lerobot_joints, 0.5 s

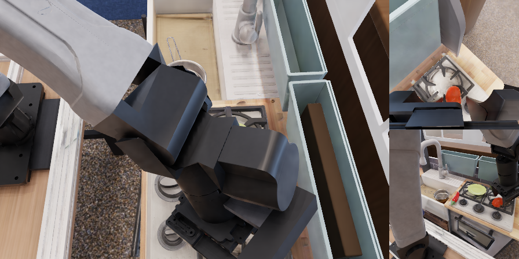R joints -27 102 68 -30 9 16, 332 -184 45, 31 -32 -89, -70 -71 2, 60. Camera 299 -272 506, 3 45 -89, 100 -7 0
{"j1.pos": -26.9, "j2.pos": 102.4, "j3.pos": 68.1, "j4.pos": -30.3, "j5.pos": 8.6, "j6.pos": 15.5, "grip.pos": 82}

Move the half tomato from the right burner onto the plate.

{"j1.pos": -26.9, "j2.pos": 103.0, "j3.pos": 66.1, "j4.pos": -27.6, "j5.pos": 7.5, "j6.pos": 14.4, "grip.pos": 82}
